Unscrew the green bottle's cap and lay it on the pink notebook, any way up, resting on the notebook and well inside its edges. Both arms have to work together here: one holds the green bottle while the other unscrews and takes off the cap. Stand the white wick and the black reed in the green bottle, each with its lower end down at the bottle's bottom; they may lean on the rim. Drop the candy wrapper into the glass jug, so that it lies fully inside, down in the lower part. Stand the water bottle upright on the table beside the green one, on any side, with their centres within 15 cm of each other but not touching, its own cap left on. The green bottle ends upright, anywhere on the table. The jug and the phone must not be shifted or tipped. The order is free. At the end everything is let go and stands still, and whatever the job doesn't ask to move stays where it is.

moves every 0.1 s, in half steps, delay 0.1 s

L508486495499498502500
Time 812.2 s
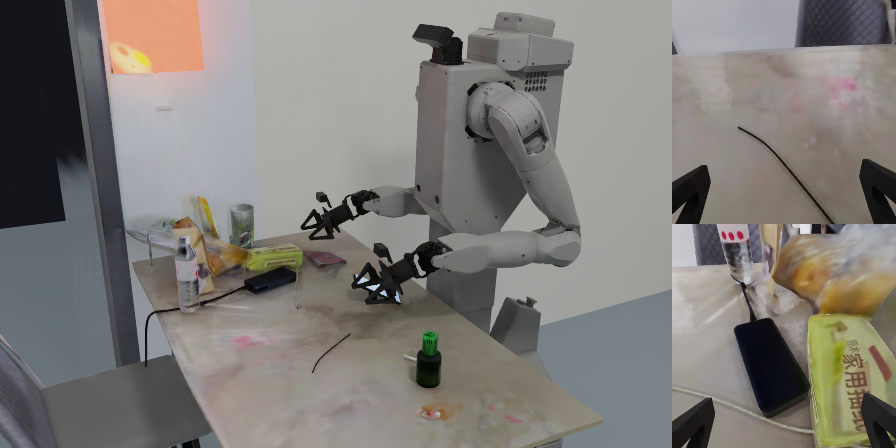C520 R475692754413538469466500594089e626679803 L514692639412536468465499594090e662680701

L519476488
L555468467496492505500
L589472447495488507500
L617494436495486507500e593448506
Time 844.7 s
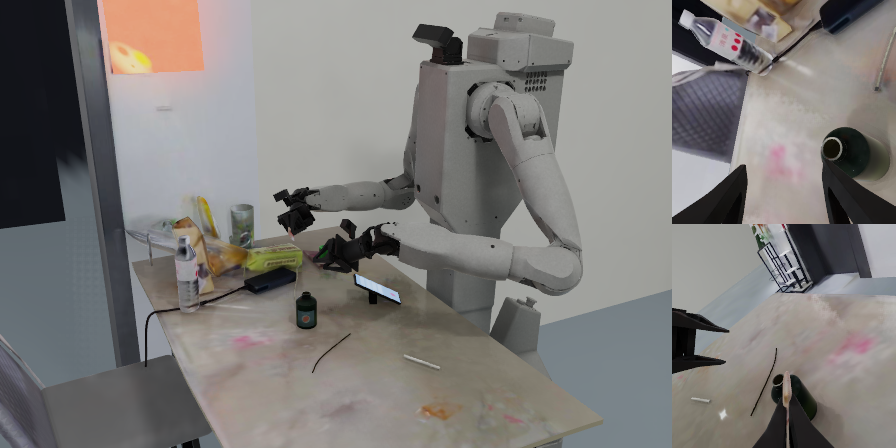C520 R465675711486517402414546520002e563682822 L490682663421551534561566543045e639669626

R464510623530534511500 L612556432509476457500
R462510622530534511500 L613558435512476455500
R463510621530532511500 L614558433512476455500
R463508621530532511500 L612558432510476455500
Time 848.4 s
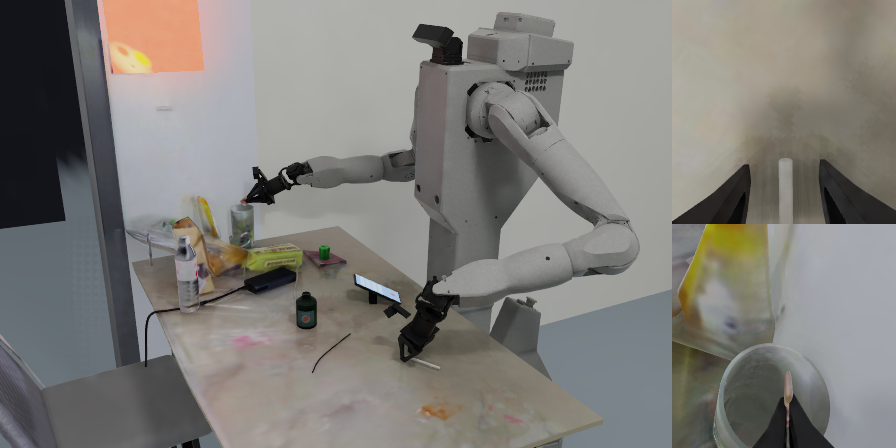C520 R417687823412547503484464592002e569666853 L546730624470593522558500582041e667654622

R488502504 L500504500
R490500503e489492507 L500508500
R493500502500500500521e491492507 L500506500
R495496502500502500521 L500506500
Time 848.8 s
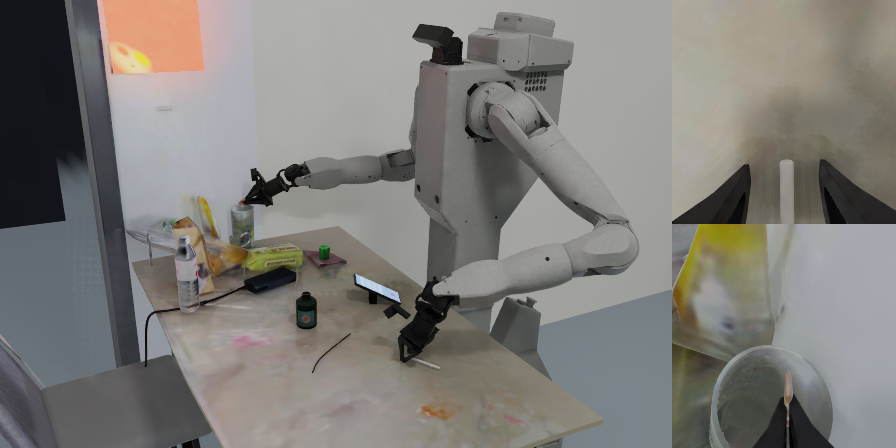C520 R415688823412547502483465592005e567666853 L545730624469593522558500581041e667654622

R495494502500502500513 L500506500
R498496499 L502506501
L502506501
L502506501
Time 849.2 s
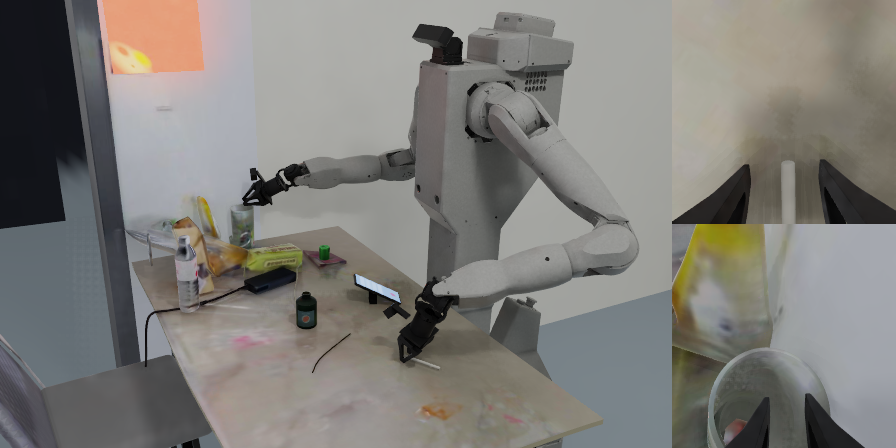C520 R415688823412547503484464592021e567665853 L545730624469593522558500581041e667654622

L502506501
L502506501
L502506501
L502506501
L502506501
L502506501
L502506501
L502506501
L502506501
L502506501
L502506501
L502506501
L502506501
L502506501
L502504501498500499460
L502504501498500499460
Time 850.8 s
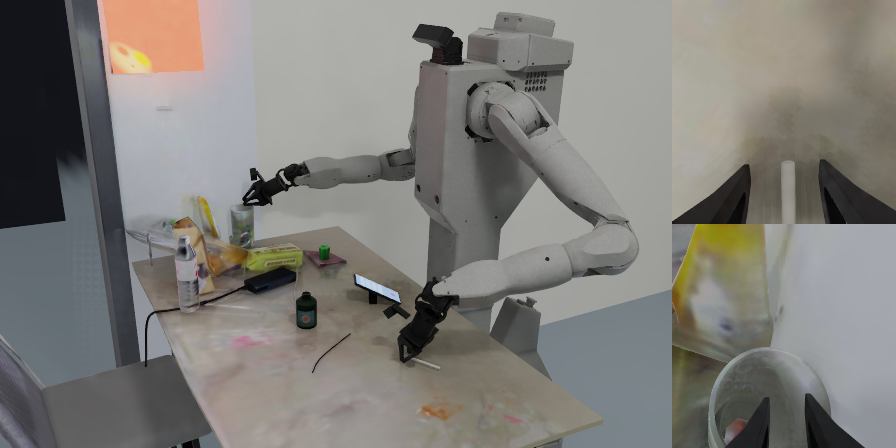C520 R415688823412547503484465592021e567665853 L545730623469593521558501582033e667654622

L505502508503500497476
L504502506503500499494
L503500503501500498494
L503500503501500498494
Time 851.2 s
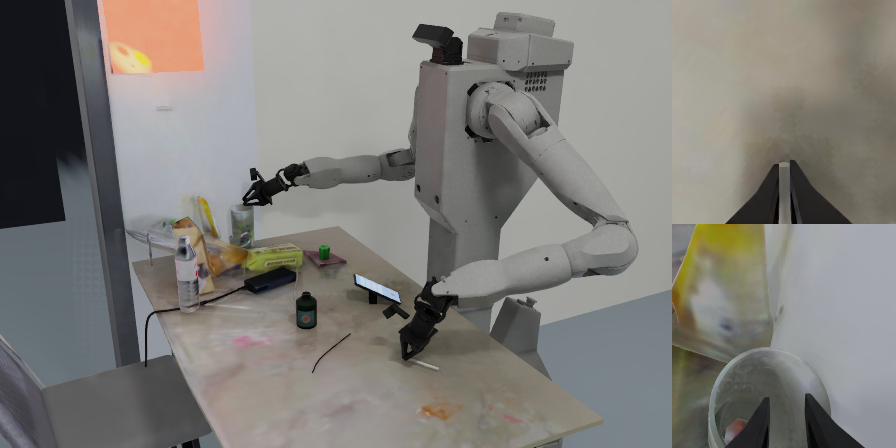C520 R415688823412547503484465592021e567665853 L544730623468593520558502581007e667654622

hold
hold
hold
R509480499 L499480502
R518462498 L497460503501500503494
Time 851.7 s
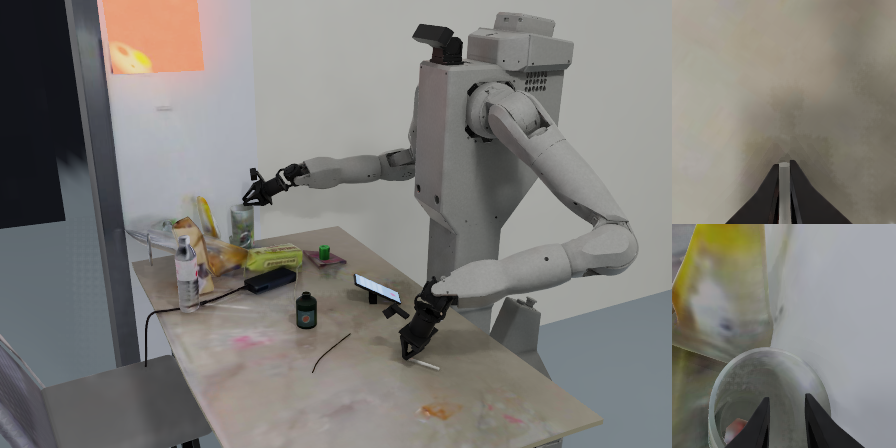C520 R415687823412548503484465592021e567665854 L545730623470593521558500582007e667654622

R528450480497494503500 L468434518508502513494
R539460467496488501500 L440418529515504523494
R554490428490476498511 L411412551524506532494
R559514400488466498511 L395410560529506538494
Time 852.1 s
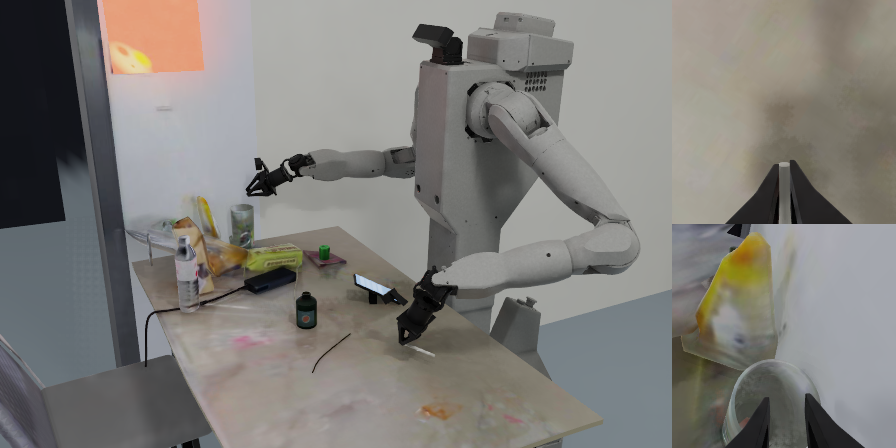C520 R420677818411546496479467592024e570663856 L540719630464588531559497580007e666655622

R566526383486462497513 L391410565530506541494
R567526380484462496509 L394408564532506541494
R565520379484460498513 L395408562533506544494
R562516382483460500509 L393408559533506544494
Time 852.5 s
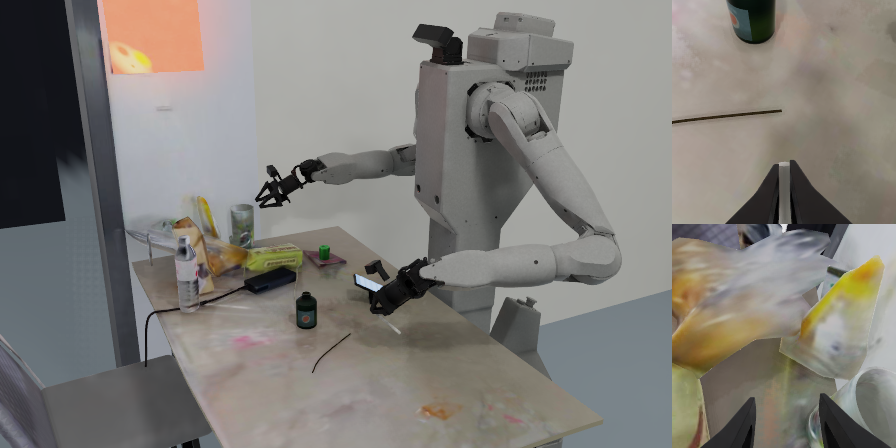C520 R433681794417545468454478586040e576662859 L521703644446566552565494576007e658665630

R563516385483460500512 L395412556534506542494
R564518383484462498509 L396410554535504545494
R564518383484462498513 L398412548535504545494
R560512381483460500509 L401418549537506543494
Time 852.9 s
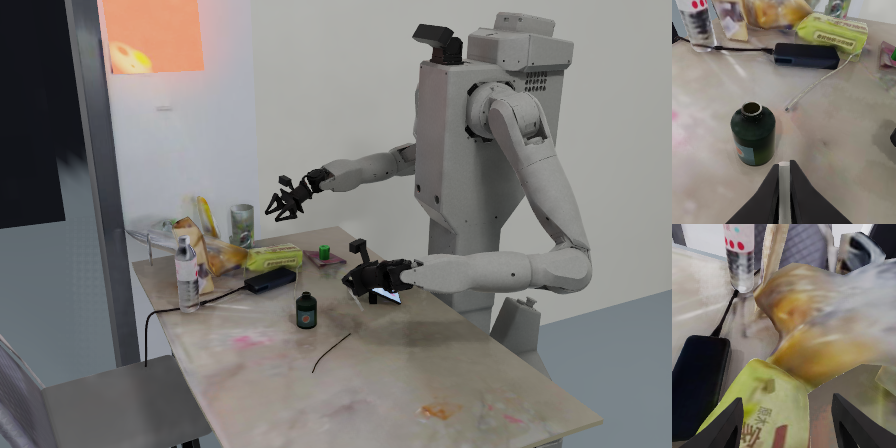C520 R446685769431540440431488572056e576661859 L502687657435533568571495570007e644676640

R555506384484462503512 L404424548536504543494
R552510387484462503509e478526467 L406424543534504542494
R553512383483462500513e475532457 L419436537531504537494
R551512382483464500509 L426446528526502533494
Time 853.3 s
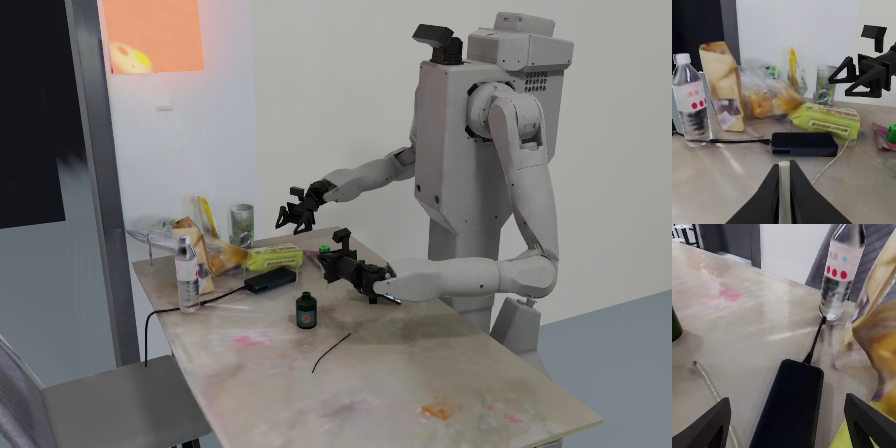C520 R460688745452531418413495549071e572664855 L486674669435496576576497565007e627684653

R551508389485464501511 L445470516519500524494
R542504400484468503508 L461492509515500518494
R529504419487474502509 L480508497507498511494
R524504434489480500505 L490518488
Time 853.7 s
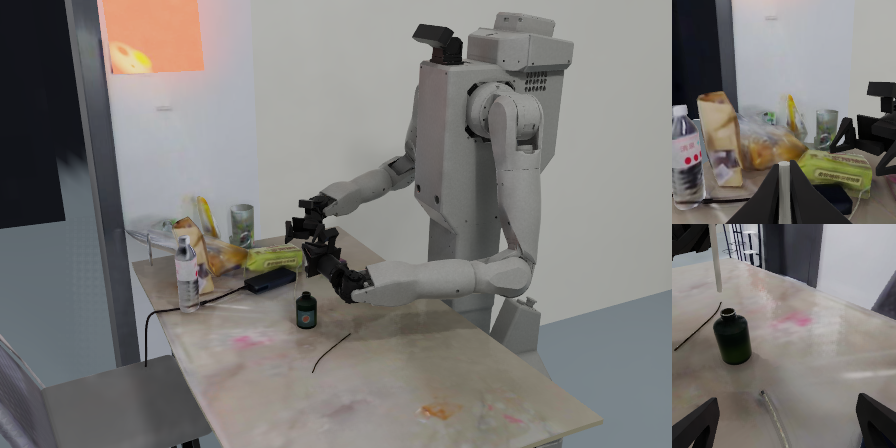C520 R471690723474521406404500526084e567670847 L476671674439476576578500563007e615687661

R516502455493488502500 L498514489
R510502472497492501500 L498510489
R505502487 L498504489
R499502496e503506491 L498504489
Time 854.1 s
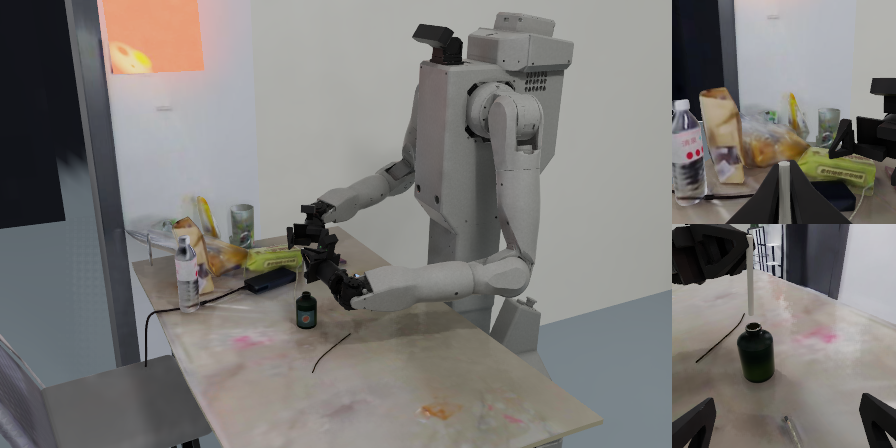C520 R475690714483517403402501518087e564673841 L476674674439475575578500563007e614687662

Re507506492 L497500490
L497498490
R504504499 L497494490
R504504499 L497494490
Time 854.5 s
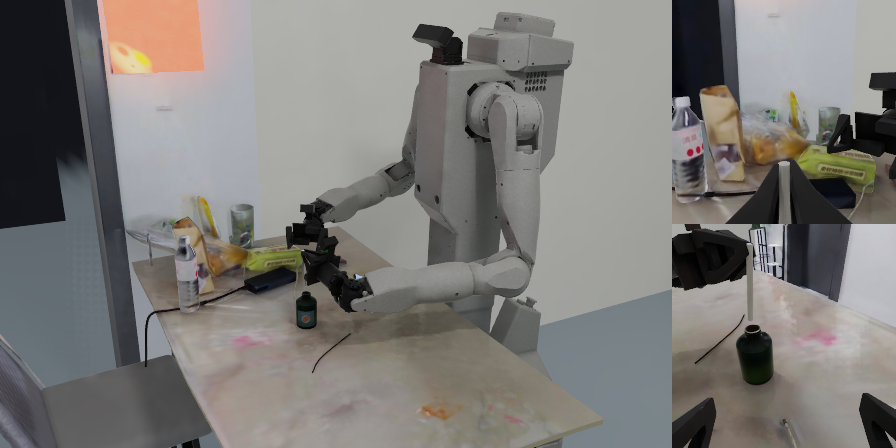C520 R474690714483517403402500518087e564674840 L476675673439476575578500563007e614687662

R502504501 L496494492
L497496497
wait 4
L499506497
L496512494
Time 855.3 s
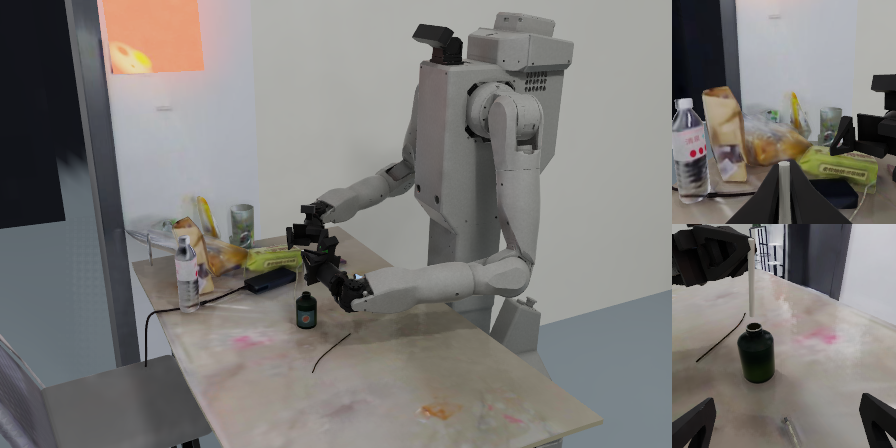C520 R474690714483517403402500517087e564674840 L476675673439475575577501564007e614687662

L498512495
L499508497
L501510498
L500512500
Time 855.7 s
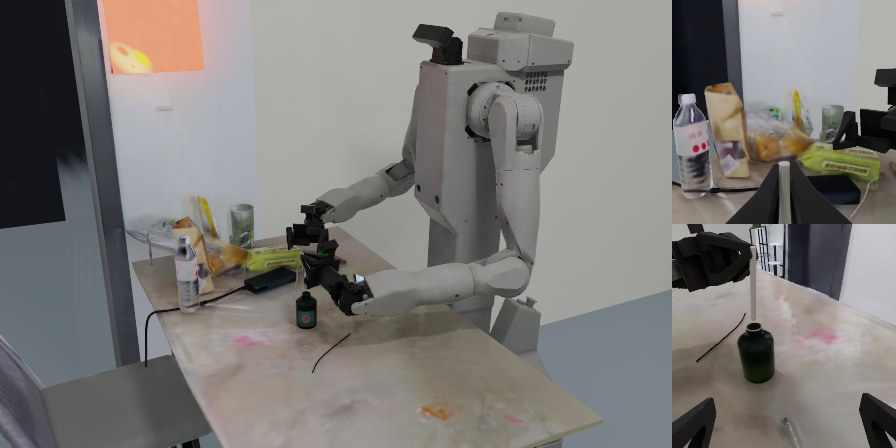C520 R474690714483517403401500517087e564674840 L476677672438475575577501564007e614687661

L500512500
L500506500
hold
hold
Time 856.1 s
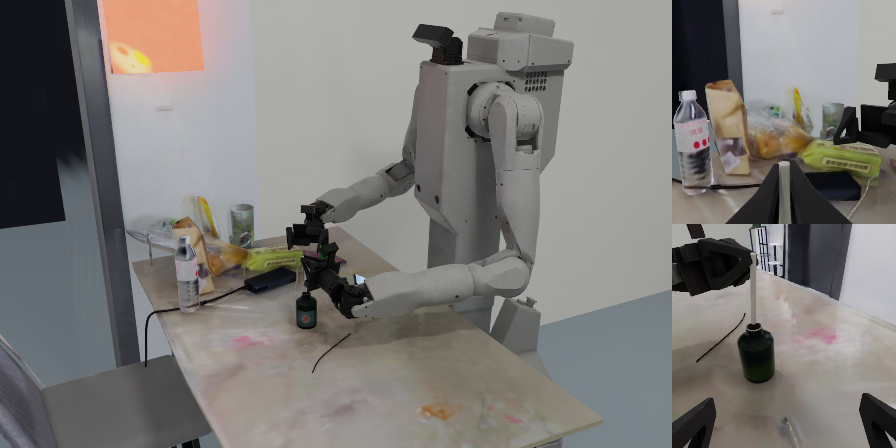C520 R474690714483517403402500517087e564674840 L476679671438476575577501564007e614687661

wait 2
L499502502
L499504504
L499510502
L501512503
L501522503
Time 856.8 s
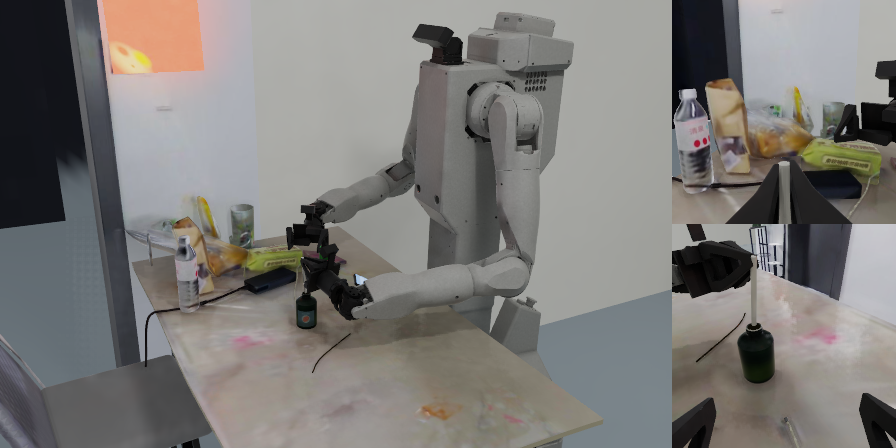C520 R474690714483517403402500517087e564674840 L476680671438476575577501564007e613687662

L502528501
L502536501
L502538501
L500540500
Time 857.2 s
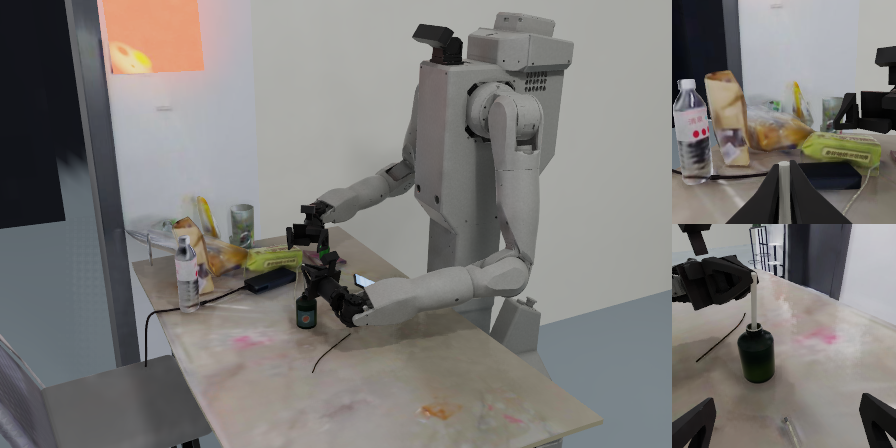C520 R474690714483517403402500517087e564674840 L476686671438476575577501564007e613687662

L500538500
L500528500
L500522500
L500520500
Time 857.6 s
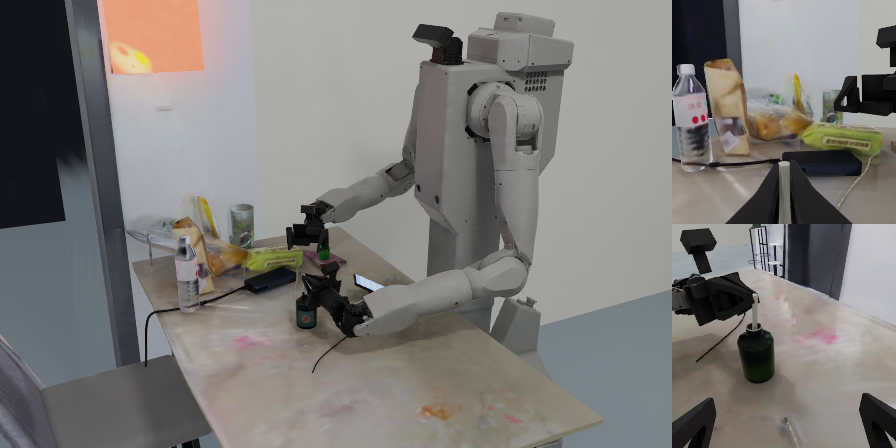C520 R474690714483517403402500517087e564674840 L477693670438476575577501564007e612687663

L500518500
L502514501
L501508503
L500508500
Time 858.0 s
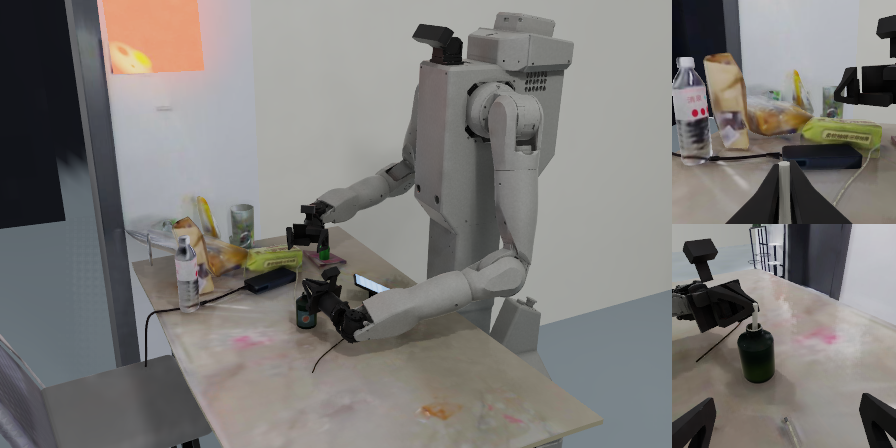C520 R474690714483517403402500517087e564674840 L477696670438476575577501564007e611687663

L500512500
L500514500
L501508503
L499502502500500500521
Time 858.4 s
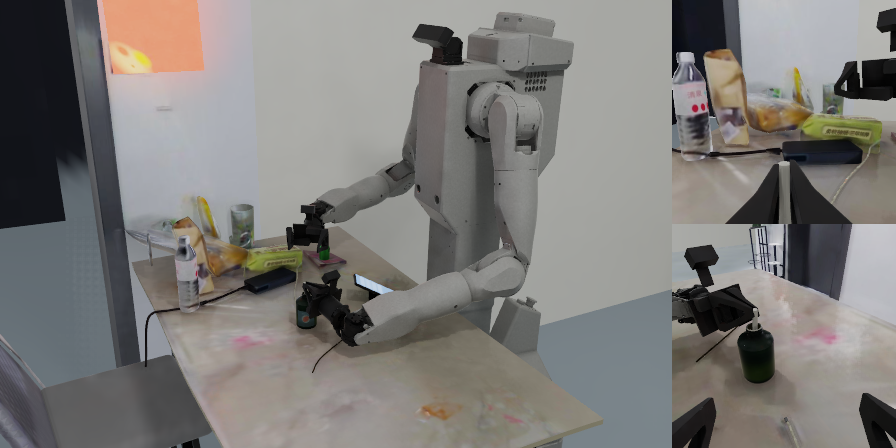C520 R474690714483517403402500517087e564674840 L477698669438476575577501564007e611687663

L499500502500500500521
L499498502502500501516
hold
hold
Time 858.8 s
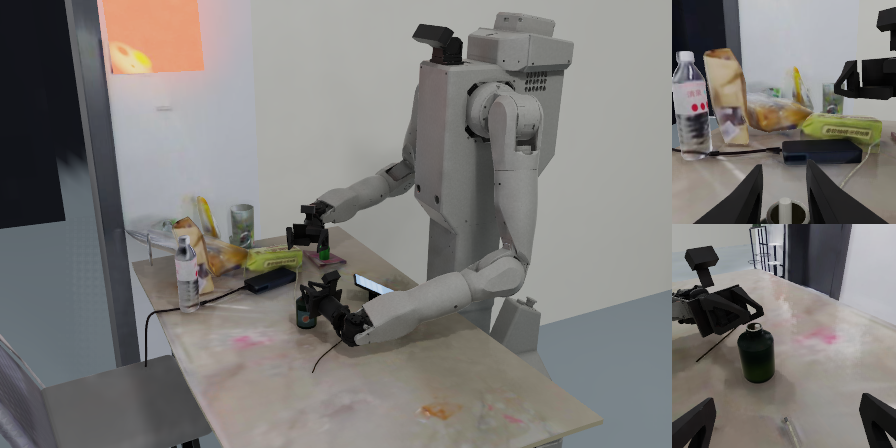C520 R474690714483517403402500517087e564674840 L477698669438476575577501564026e611687663

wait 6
L511492487
L522482474
L533478461488506498500
L539486450476510496500
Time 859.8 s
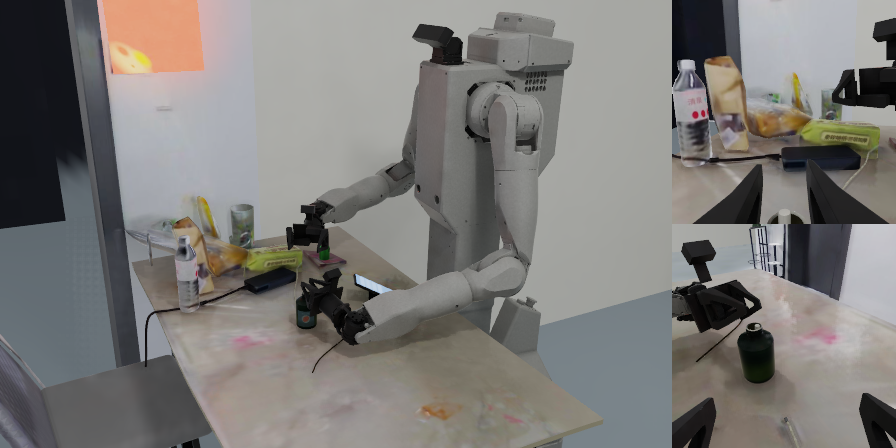C520 R474690714483517403401500517087e564674840 L479695668439475575578501563026e612686661

L530500453461516496500
L519508464455520496500
L512508472452522498500
L509502469451520499500
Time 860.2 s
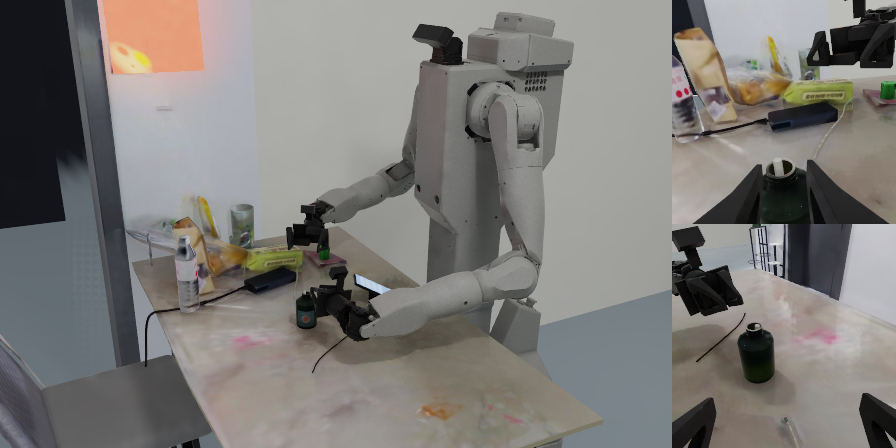C520 R474690714483517403401500517087e564674840 L485697661449499586585514551026e615683648

L511506470449520499500
L513508471452522498500
L512508468452522498505
L508506467451520499505
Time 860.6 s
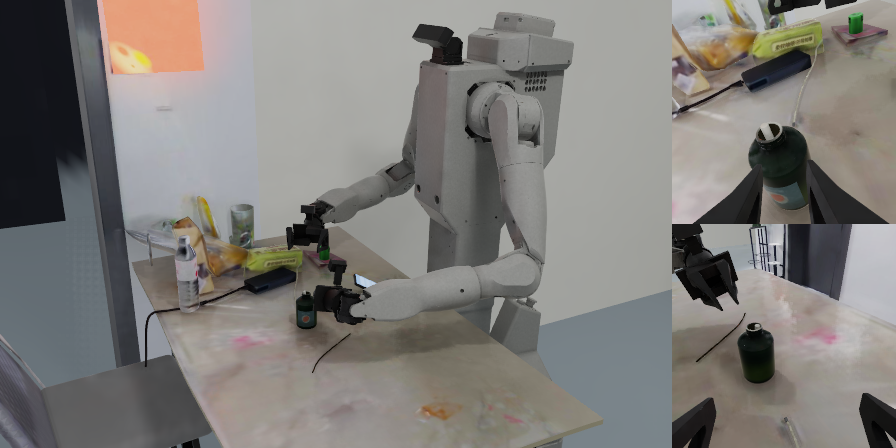C520 R474690714483517403401500517087e564674840 L488700657463529588592526530027e613677636

L509504469451520499500
L511504470452520498500
L512506468452522498500e489458441
L510506467451522499500e488456440
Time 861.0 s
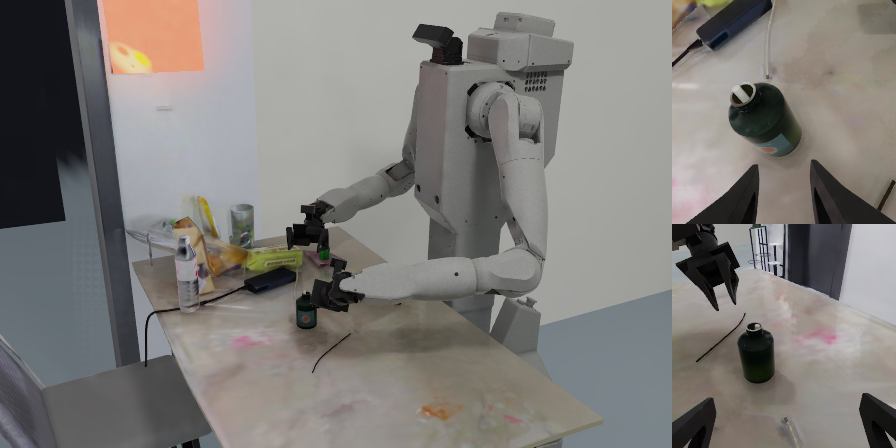C520 R474690714483517403401500517087e564674840 L490703652477558578595530505031e610671626

L510502461451520499500
L507500462451520499500
L507502469452520498500
L508504473454520498500e485460459
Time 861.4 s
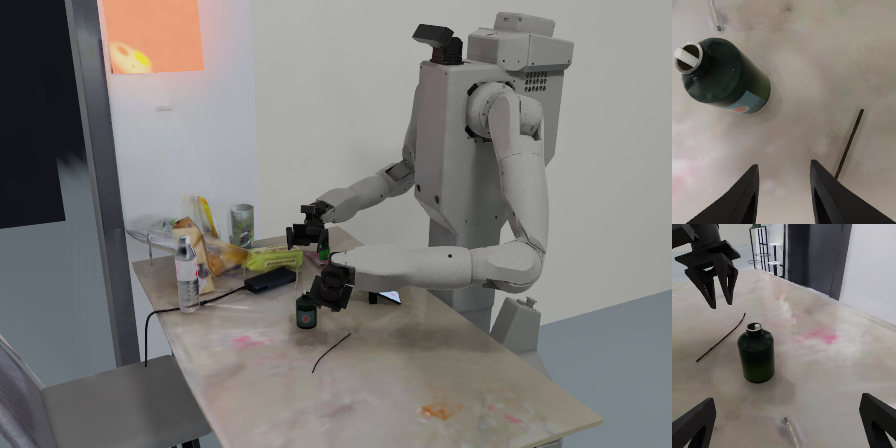C520 R474690714483517403401500517087e564674840 L493706645489583555595526480031e608663617

L508502473453520500500e486456457
L508500465451522499500
L505500457451520499505
L503504467453520500505
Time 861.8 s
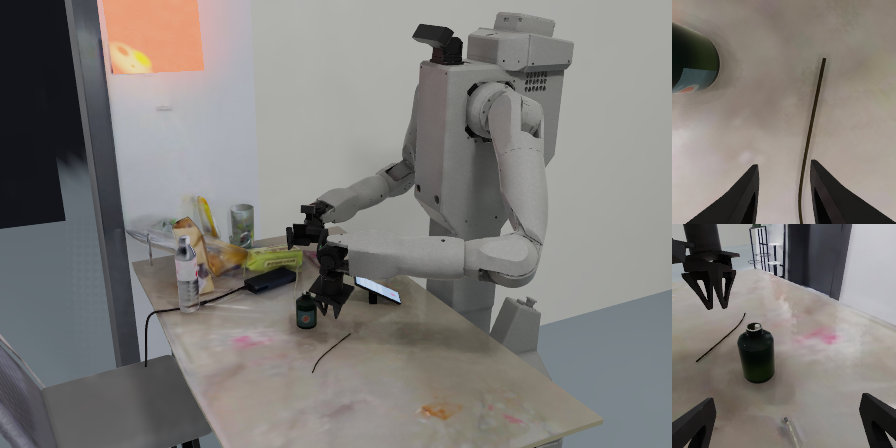C520 R474690714483517403401500517087e564674840 L496709640498597525590513459032e605657611

L505520481462518499500e487474478
L505532487470514500500e488476481
L501530485483506500500
L494518481493500502500
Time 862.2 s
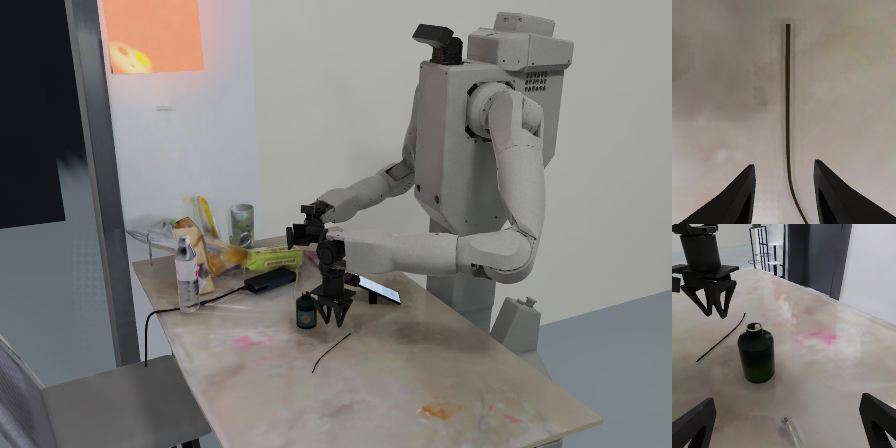C520 R474690714483517403401500517087e564674840 L498715638501600501584500445035e602654608

L495518490
L499518496
L501510498e499490491
Le499490491
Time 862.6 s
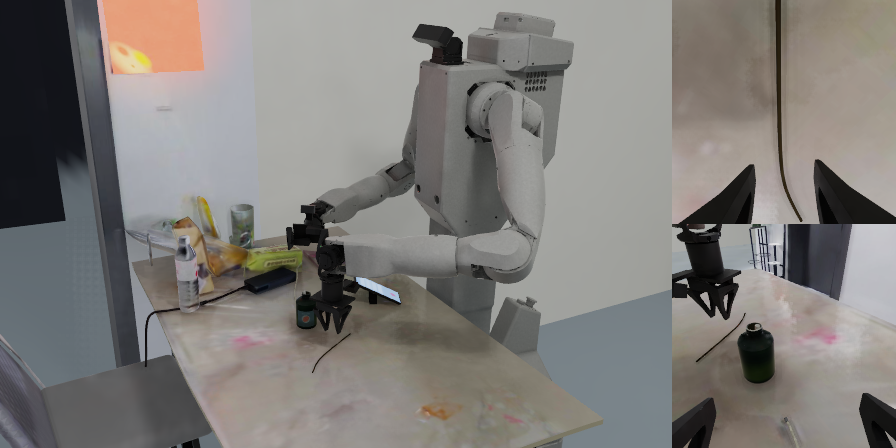C520 R474690714483517403401500517087e564674840 L497718635501600499584499446035e601654608

L499496497
L494492494
L498498495
hold
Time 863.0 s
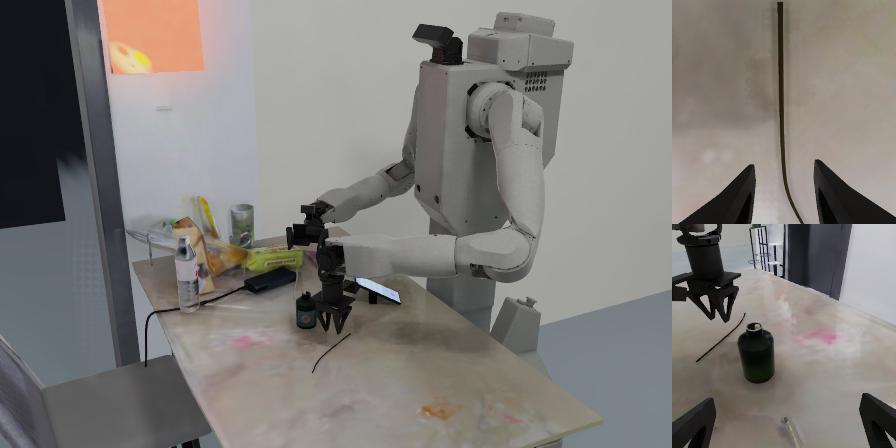C520 R474690714483517403401500517087e564674840 L497718636501600500584499446035e601653608

hold
L500516500
L499536502
L501544503
L502540505
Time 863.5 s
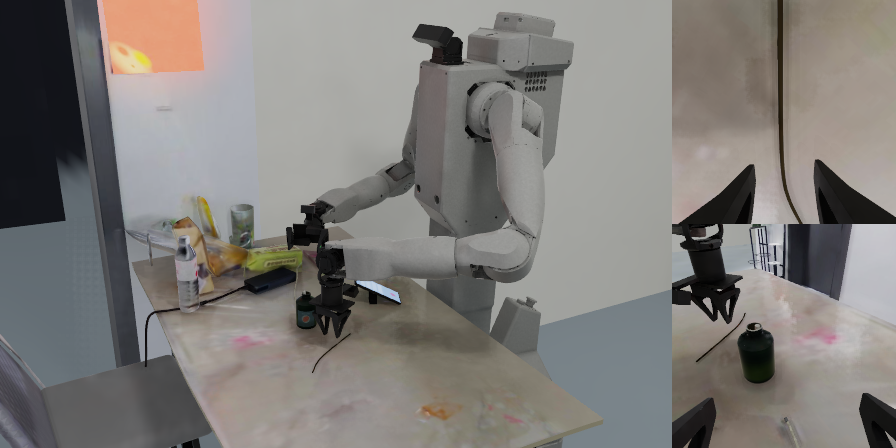C520 R474690714483517403401500517087e564674840 L497721634500600498584499447035e601654608

L504532508
L501522503
L502518501
L499518502
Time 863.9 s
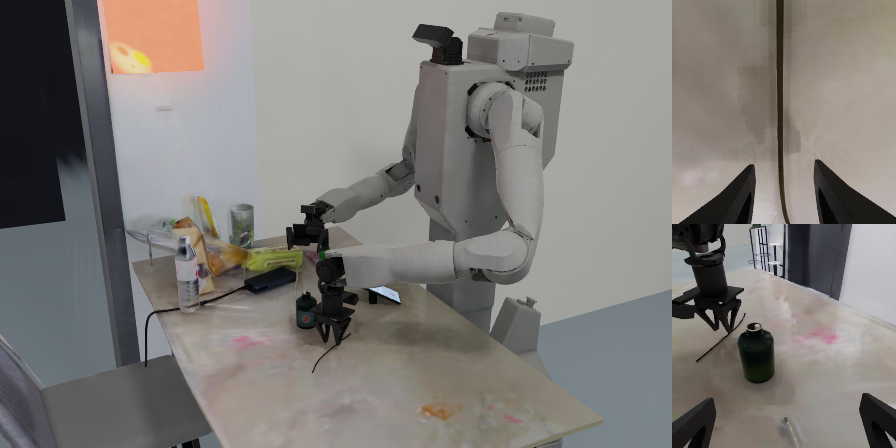C520 R474690714483517403401500517087e564674840 L497726635500600499585499447035e601655610

L501518504e498498499
L502518505e498498499
L502512501
L497506497
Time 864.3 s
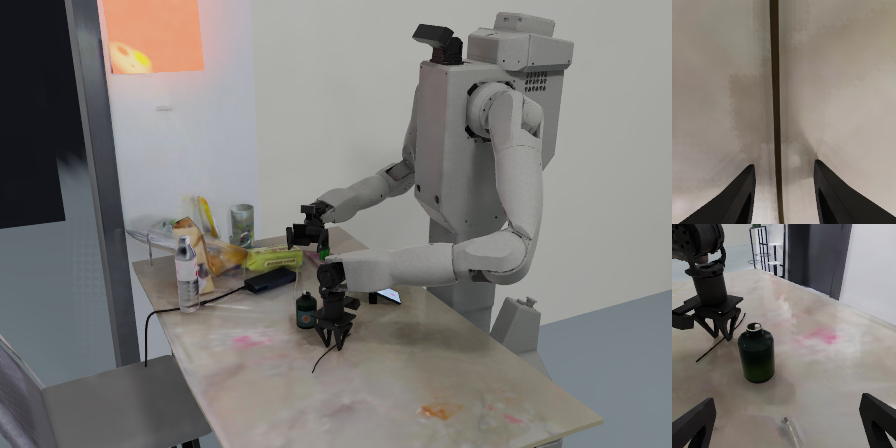C520 R474690714483517403401500517087e564674840 L498730636501600499584499446035e601656610

L498508499
L498508499
L499506497
L499504497
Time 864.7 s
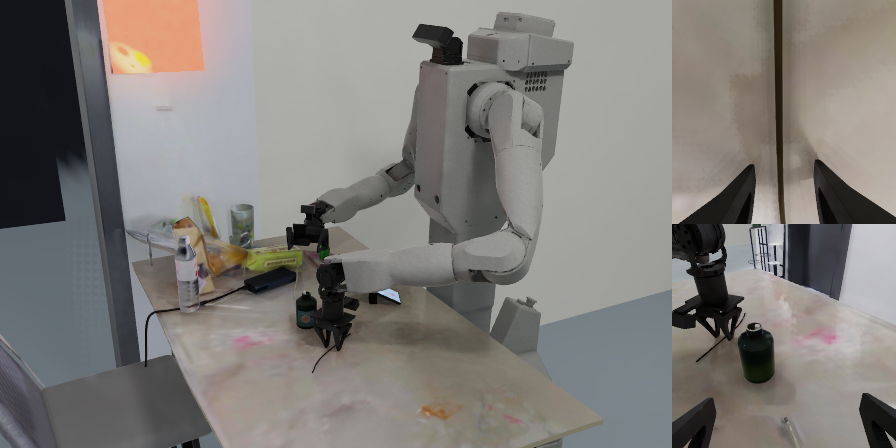C520 R474690714483517403401500517087e564674840 L497731636500600499584499446035e600656610

L501504498
L501504498
L499504497
L499504497
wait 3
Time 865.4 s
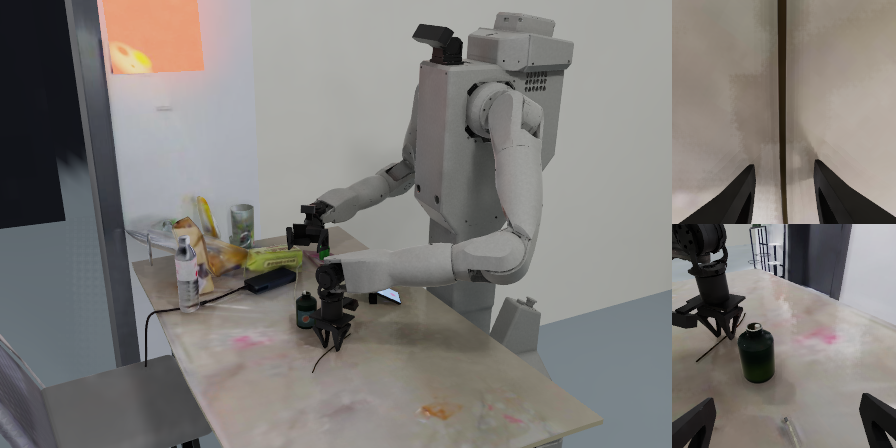C520 R474690714483517403401500517087e564674840 L497731635500600499584499446035e600656610

hold
L502502501500500500465
L502502501500500500465
L504502499500500500481
L507502505
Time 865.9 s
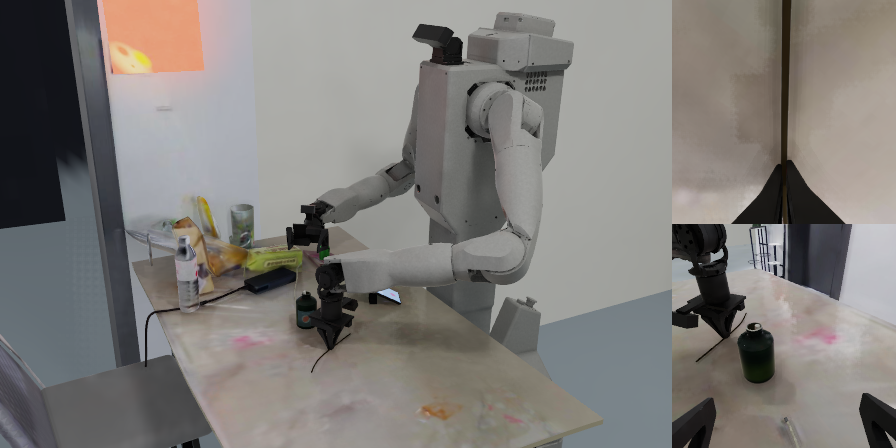C520 R474690714483517403401500517087e564674840 L496731635499600499584500446003e600656610

L505498504
L504498506
L504498506
L502498505
L503500503
L503500503
L503500503
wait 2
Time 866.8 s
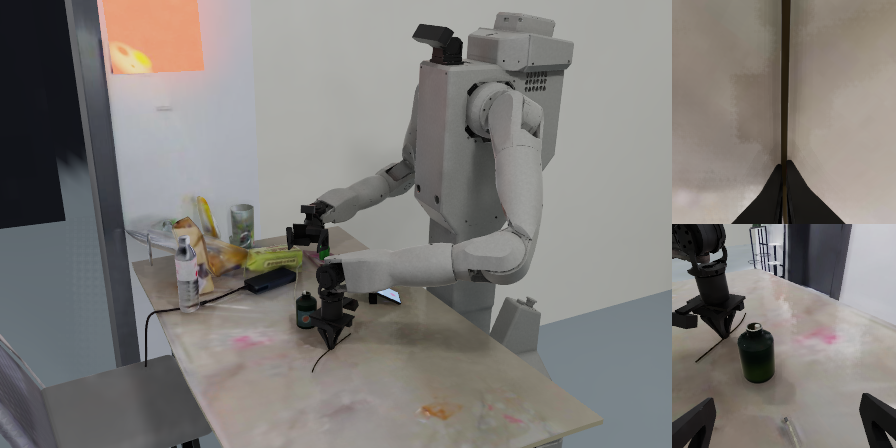C520 R474690714483517403401500517087e564674840 L496731635499600499584500446003e600656610

hold
L499478504
L498458506503500499498
L485428524518492504498
L473408539531484509498
L466402547539480510498
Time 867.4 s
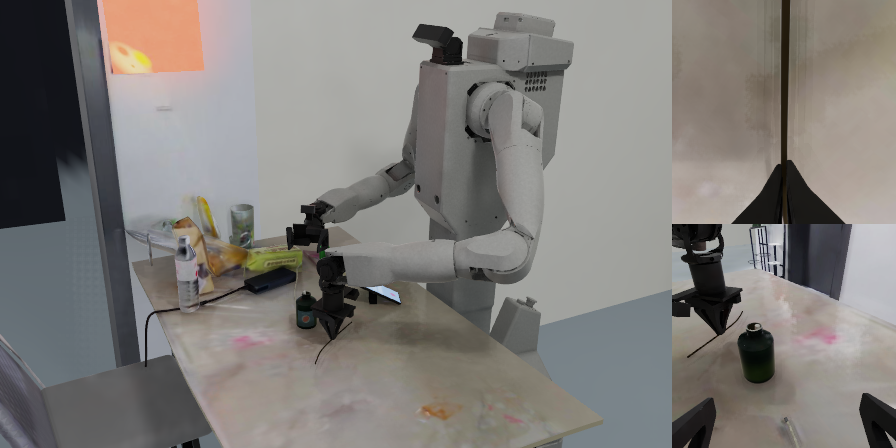C520 R474690714483517403401500517087e564674840 L497722640499600509586505449003e601655609

L470412555543478509498
L471418556545476510498
L476422555545476510498
L479424548546478508498
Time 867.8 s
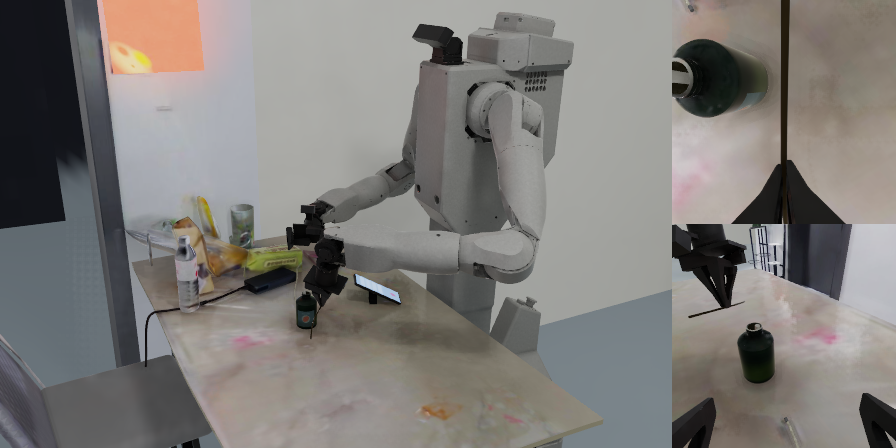C520 R474690714483517403401500517087e564674840 L490703651488592538592525470003e603654608

L479422541548478509498
L477424534546476508498
L481428536546476508498
L485432535546478508498
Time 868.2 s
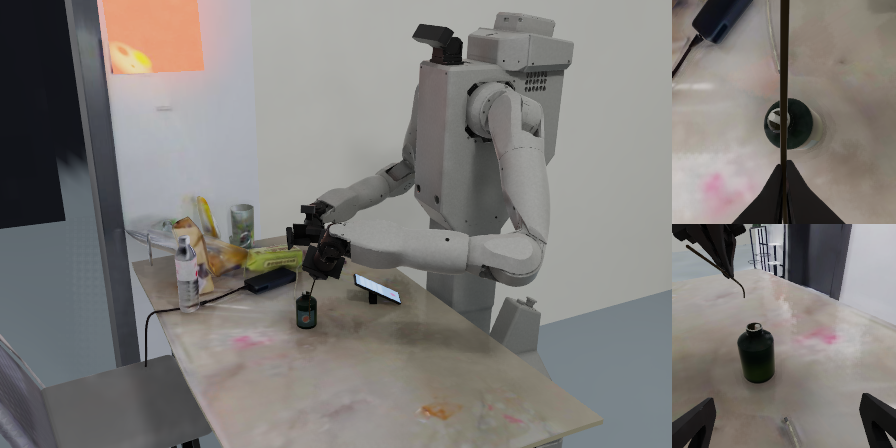C520 R474690714483517403401500517087e564674840 L485686659474572564593537497003e607657610

L488436532548478509498
L490440526548478509498
L493444525546478508498
L496448522546476508498
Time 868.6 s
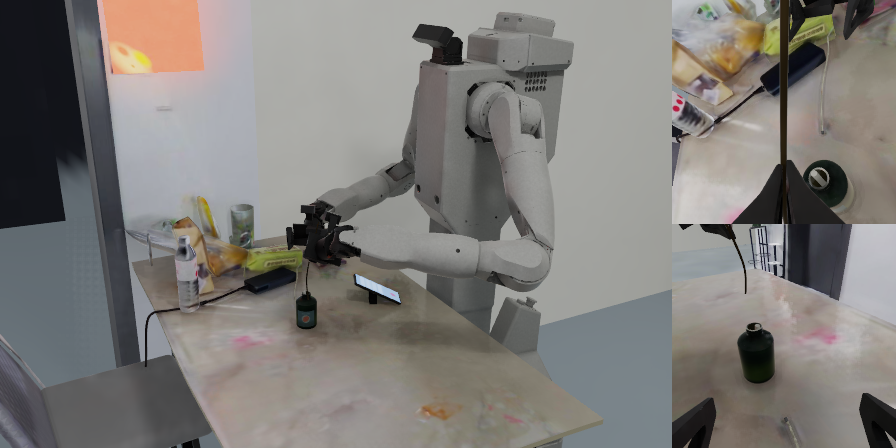C520 R474690714483517403401500517087e564674840 L482672664457545578588539525003e613663615

L498450523548476509498
L501460520546478508498
L502464518544480507498
L503484516536484507498
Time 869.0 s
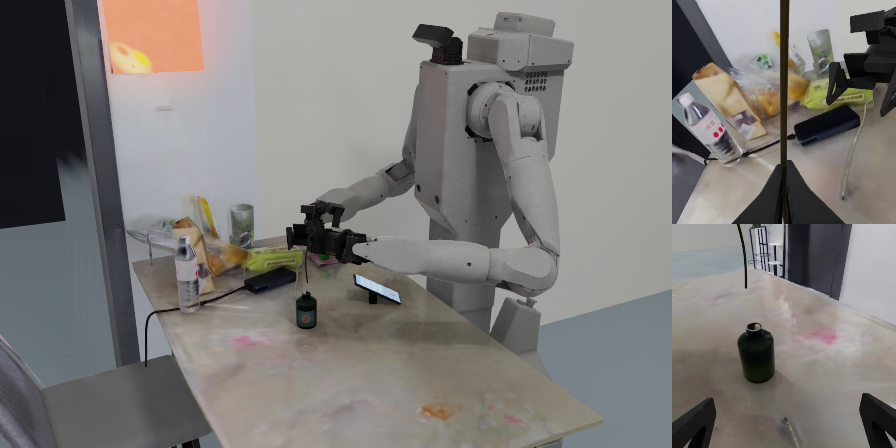C520 R474690714483517403401500517087e564674840 L481662667442515580579532552003e620670625

L502504511528488506498
L500518506514494503498
L498522499
L498518495
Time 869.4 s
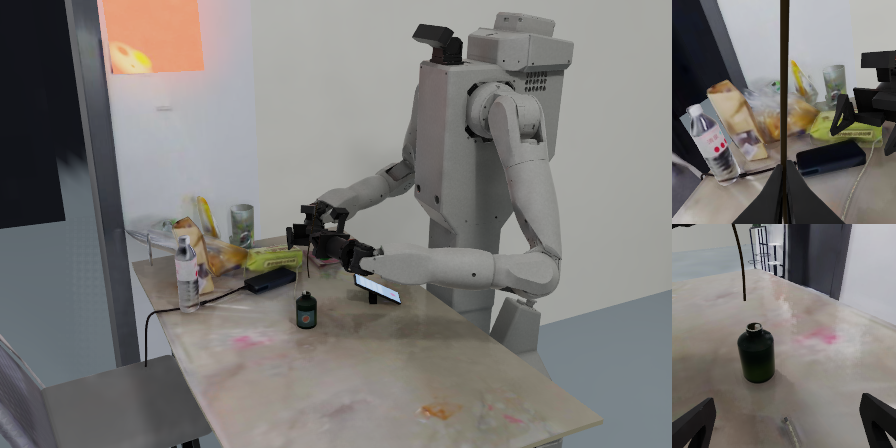C520 R474690714483517403401500517087e564674840 L482663671437501578575524561003e624676633

L496508492
L496506494
L496506494
L496502494
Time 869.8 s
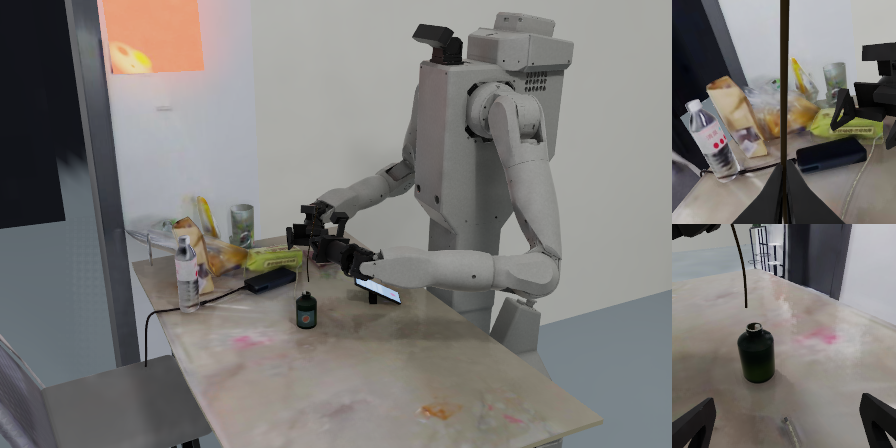C520 R474690714483517403401500517087e564674840 L482665670436500577575524562003e625676634

L495498496
L497496497
L497498497
L497498497
L497496497
L497498497
hold
L495506496
L491512495
L492510497
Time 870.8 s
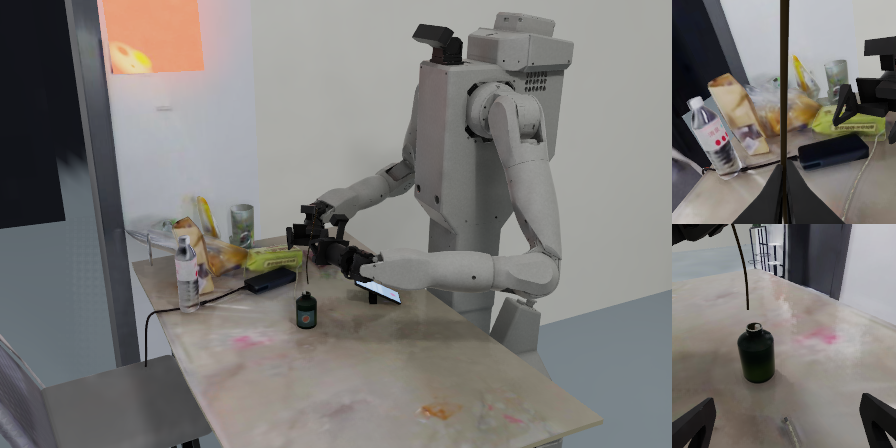C520 R474690714483517403401500517087e564674840 L481667669436501577575524562003e624676634

L497508501
L499510502
L499514502
L499516502
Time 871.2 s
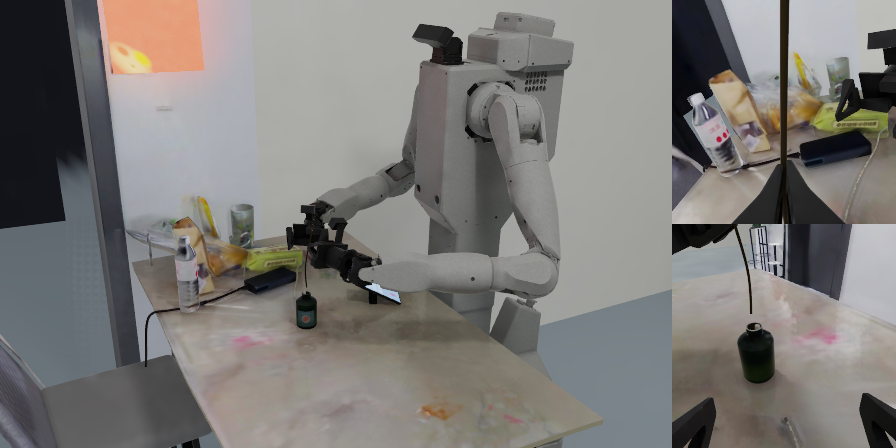C520 R474690714483517403401500517087e564674840 L480669669436501577574525562003e624676634

L501512503
L501512503
L501506503
L501504503
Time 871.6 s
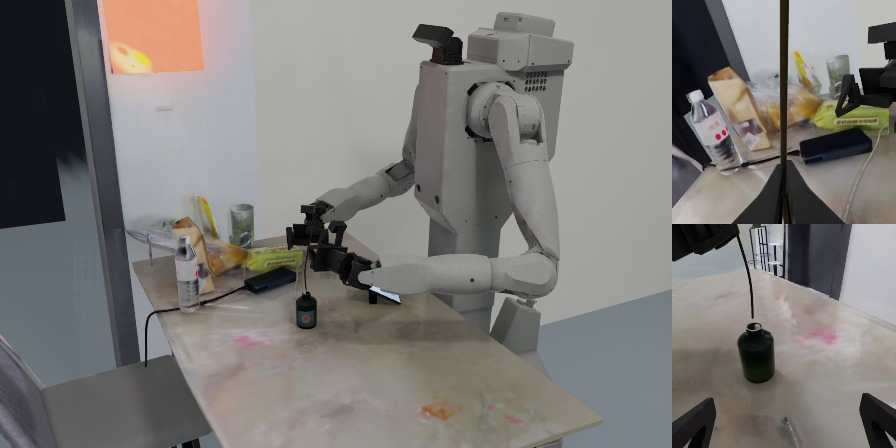C520 R474690714483517403401500517087e564674840 L480671669436501577574525562003e624677635

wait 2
L503500503
L504502506
L504504506
L502504505
